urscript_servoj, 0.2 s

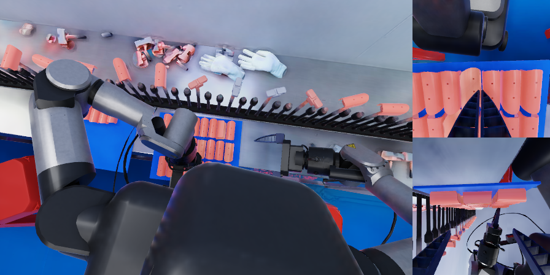R joints -42 -75 81 -90 10 -54 134, 241 -133 100, -8 91 -41, -100 -9 1, 99. L joints -74 52 -93 -130 -104 -67 -12, 143 106 50, -26 -3 -96, -12 99 0, 2. Camera 122 20 864, 18 4 -98, 23 -97 0
servoj([-0.7299, -1.3027, 1.4088, -1.5762, 0.1770, -0.9453, 2.3341]) # right
rq_move(7) # right
servoj([-1.2948, 0.9145, -1.6287, -2.2651, -1.8212, -1.1702, -0.2031]) # left
rq_move(250) # left

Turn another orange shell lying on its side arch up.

servoj([-1.3234, 0.9314, -1.6046, -2.2966, -1.7883, -1.1874, -0.2145]) # left
rq_move(255) # left
